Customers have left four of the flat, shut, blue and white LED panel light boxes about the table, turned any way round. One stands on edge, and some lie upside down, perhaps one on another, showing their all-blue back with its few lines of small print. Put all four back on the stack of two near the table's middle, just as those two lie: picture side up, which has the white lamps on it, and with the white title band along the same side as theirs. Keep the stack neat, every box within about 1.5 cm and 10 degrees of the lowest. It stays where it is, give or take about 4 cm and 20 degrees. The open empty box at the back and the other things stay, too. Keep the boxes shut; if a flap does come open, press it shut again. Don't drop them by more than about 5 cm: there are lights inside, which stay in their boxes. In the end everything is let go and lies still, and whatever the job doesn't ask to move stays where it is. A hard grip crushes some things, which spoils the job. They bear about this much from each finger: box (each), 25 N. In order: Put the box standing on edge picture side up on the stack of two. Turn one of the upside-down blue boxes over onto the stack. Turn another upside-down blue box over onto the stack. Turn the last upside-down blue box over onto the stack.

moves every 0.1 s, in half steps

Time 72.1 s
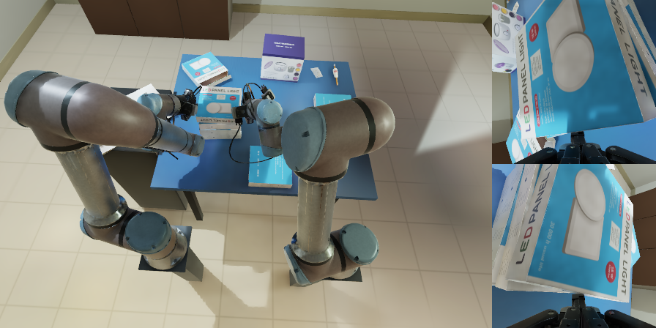C561 R499718444472570565487430570000 L449719447533571562481570431000

R496492496446500504500 L504492496446502502500
R495484486458508505500 L504486504458512501500
R494476478472518506500 L505478512470522500500
R492476468484530505500 L506476524484534499500
R489476463492538507500 L506478534492544501500
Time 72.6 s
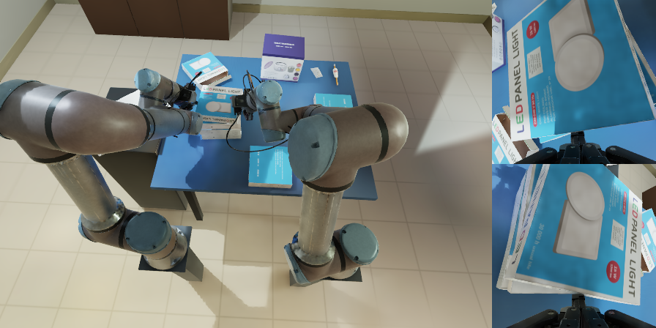C561 R499717442474582552493445583000 L449717448536582544474554420000

R490480469498534504500 L506482530498538498500
R488486465500538504500 L510490533498542500500
R485490463502540504500 L512492535500544498500
R486492471502534504500 L512496529500538498500
R484494469502538506500 L514496531500542498500
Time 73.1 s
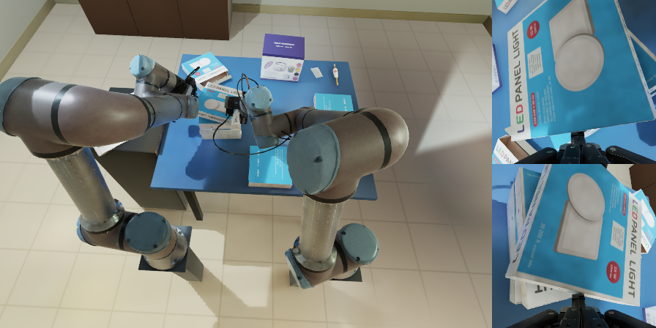C561 R498716437483582555511446583000 L450716453544583535458553427000

R482496469502540506500 L516498533500544498500
R484496475502534504500 L514498527500536498500
R480496473502538504500 L518498529500540498500
R478496469502540504500 L520498531500544500500
R480498475502534504500 L518498525500536500500
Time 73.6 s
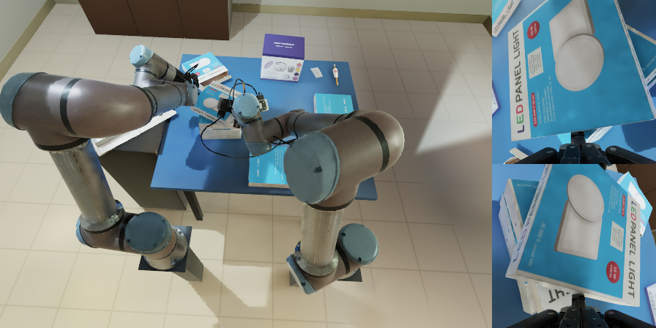C561 R495716432493581558528446579000 L452716458551583525444553437000

R476496476504536504500 L520498527500540500500
R474496474504540504500 L524498528500544498500
R479496479504534504500 L520498525500536498500
R474496478504538504500 L524498524500540498500
R472496478504540504500 L528498526500542498500
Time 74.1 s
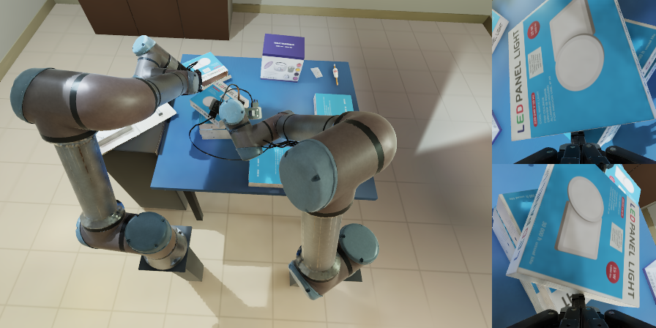C561 R492716428503580560543445571000 L455716462555583514432553450000

R475496482504534504500 L523498520500536500500
R473496482504536504500 L528498522500540500500
R469496480504540504500 L532498522500544500500
R473496486504534502500 L527498518500538500500
R469496484504538502500 L531498518500542498500
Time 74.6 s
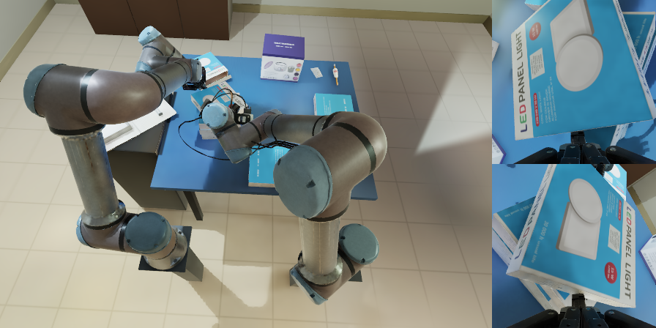C561 R488716425513579560557445561000 L459716465556583502423553465000

R467498486504540502500 L533498518500542498500
R471498488504534502500 L529498514500536498500
R471498490504536502500 L531498514500538498500
R469496490504534502500 L531500512500538500500
R471496492504534502500 L531500512500536500500
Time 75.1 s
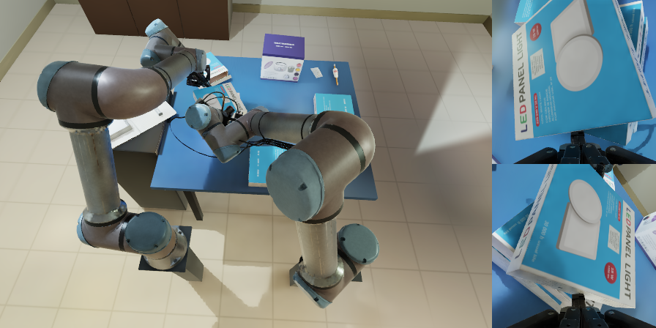C561 R484716423524578557568444548000 L463716468556582491418554481000

R469496492504534502500 L531500510500536500500
R472496494504532502500 L529500508500534500500
R472496496504530502500 L529500508500532500500
R474496498504528502500 L526500506500530500500
R480496499504520500500 L520500505500524500500
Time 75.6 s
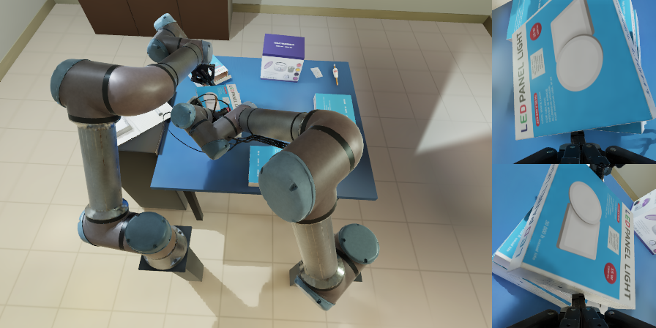C561 R480716421532578554575444535000 L467716469554582481416554495000

R482496499504520500500 L518500503500522500500
R484498501504518500500 L516500501500520500500
R484498501502518500500 L516500501500518500500
R484498501502518500500 L516500501500518500500
R486498501502516500500 L516500501500518500500
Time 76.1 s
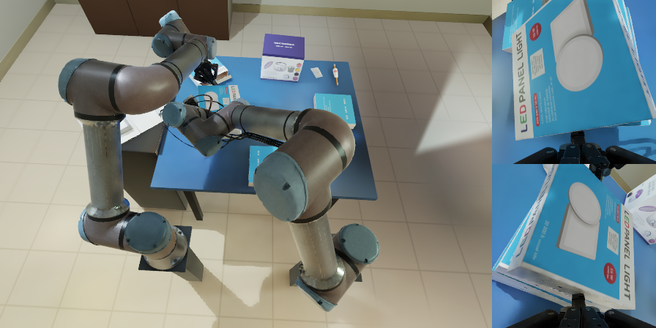C561 R477716421538577552578444527000 L470716470551582476416554504000

R486498501502514500500 L516500501500516500500
R488496501502512500500 L514500501500514500500
R490498503502510502500 L512502499500512500500
R492500503502508502500 L508504499500508500500
R494504502502506500500 L506506500500506500500
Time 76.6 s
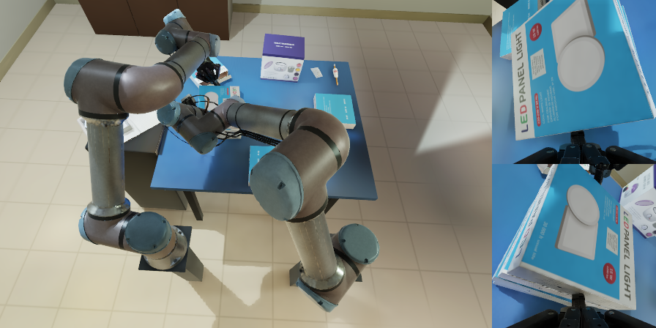C561 R476716421540577550580444522000 L471716470550582473416554510000

R494504502 L506506500
R496506502502504500500 L504506500500504500500
R496504502 L504506500
R496504502500504500500 L504508500500506500500
R496506502 L504508500
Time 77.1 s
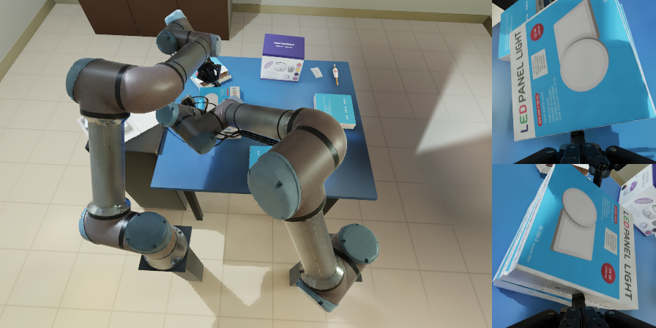C561 R475717421542576550580443520000 L472717470549582472416554511000

R496506502500504500500 L504508500
R496506502 L504508500
R496506502 L504508500500504500500
R496506502500504500500 L504506498
R496504502 L504506498
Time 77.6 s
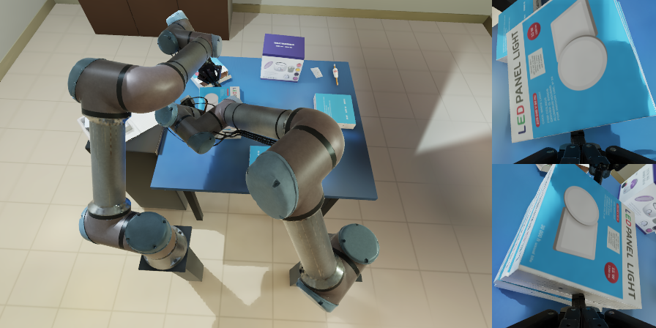C561 R475718421542576549580443519000 L472718470549582471417554513000

R498502502 L502504498
hold
hold
hold
hold
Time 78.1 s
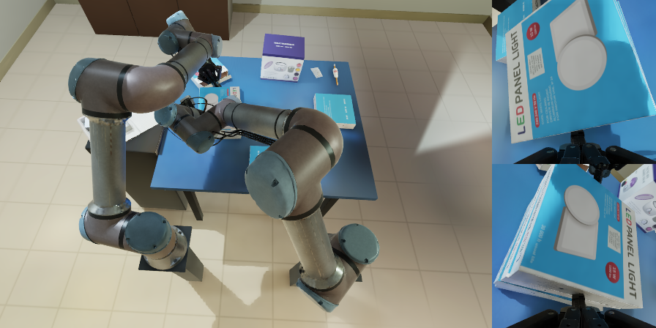C561 R475718421543576548580443518000 L472718470549582470417554513000

hold
R499498490 L501502510
R500498478 L500502522
R500498472 L500502528
R506474474 L502474522
R511448479 L503450510
R539426477 L512426473
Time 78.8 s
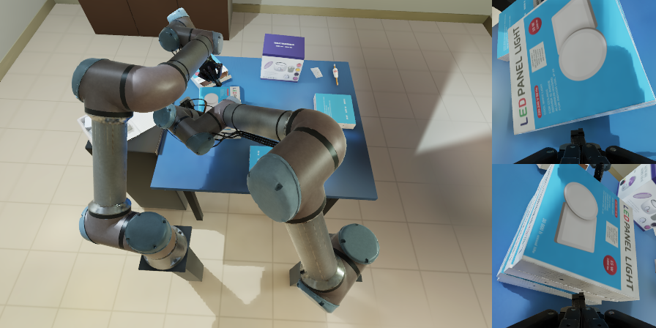C561 R475716418543576548580443518000 L473717473548582470417554513000

R566410471 L520408440
R598400461 L533394405
R623396453 L541390377
R639394448 L546388360
R609418458 L536414389
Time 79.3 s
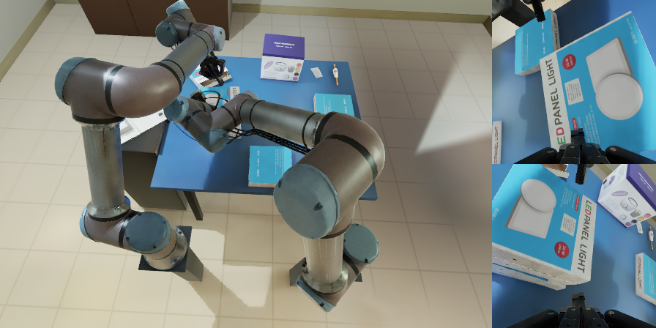C561 R489702413543576548580443518000 L478702459548582470417554513000

R613420456498498500500 L538414385498498500500
R592440464492496503500 L529436406496494502500
R578454468488492503500 L524450420492488505500
R564468473484490503500 L521464432490486507500
R555478478482490503500 L518472443489484509500
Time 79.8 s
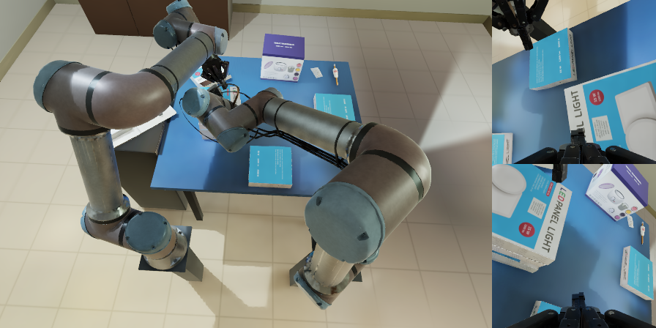C561 R502693408541579546580445522000 L482693446548582469415552509000

R547482481484490503500 L515478453489484509500
R543490481480488505500 L515486455487480511500
R543496481476486506500 L513492455483476511500
R545500481474484508500 L515498453481474513500
R537502483476484506500 L511500461483476511500
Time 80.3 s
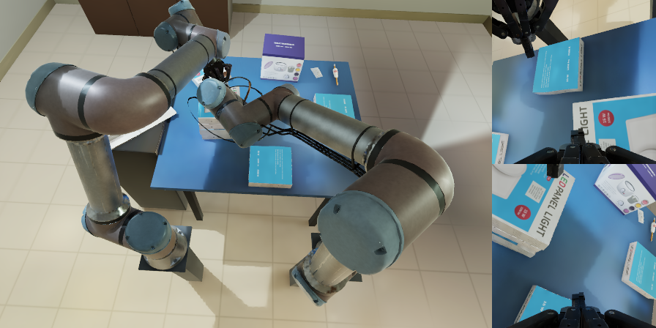C561 R509691405536584540580450533000 L484691439547582468412548495000

R537508483476484508500 L513504461483476513500
R537512483476482508500 L513508461483474513500
R537516483475482510500 L513512461481472515500
R533516486478484508500 L510512467485476513500
R531518484476484508500 L510516467483476513500
